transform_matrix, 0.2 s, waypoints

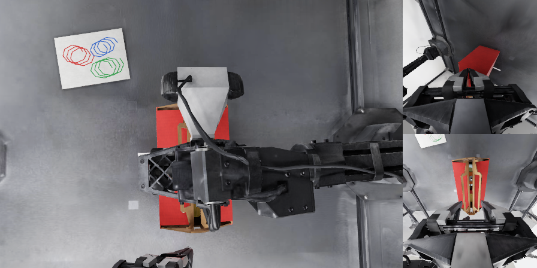R -17 -43 303, -1 0 -100, 3 -100 0, 53. L -158 -26 239, 29 -55 -78, -3 81 -59, 0. Camera 1 -9 867, 6 -7 -100, -2 -100 7
right matrix: 1.000 0.027 -0.012 -0.017 0.027 -1.000 0.003 -0.043 -0.012 -0.004 -1.000 0.303; gripper: 0.053
left matrix: -0.956 -0.025 0.292 -0.158 -0.191 0.810 -0.554 -0.026 -0.223 -0.586 -0.779 0.239; gripper: 0.000

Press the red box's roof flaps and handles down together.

right matrix: 0.999 0.035 -0.008 -0.017 0.035 -0.999 -0.002 -0.045 -0.008 0.001 -1.000 0.305; gripper: 0.054
left matrix: -0.956 -0.031 0.292 -0.157 -0.199 0.800 -0.566 -0.027 -0.216 -0.599 -0.771 0.244
